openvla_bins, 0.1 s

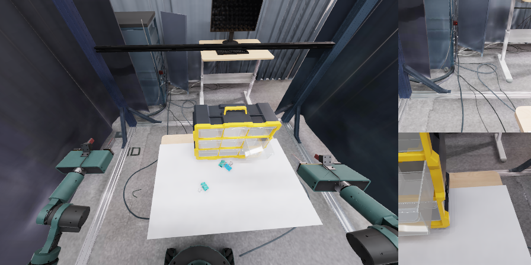R 410 96 521, -1 -42 91, 100 1 1, 86. L -416 38 580, 0 -67 74, 100 -2 -1, 86. Base. Camera 754, 0 -63 -78

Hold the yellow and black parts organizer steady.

128 128 128 128 128 128 253 128 128 128 128 128 128 255 128 126 129
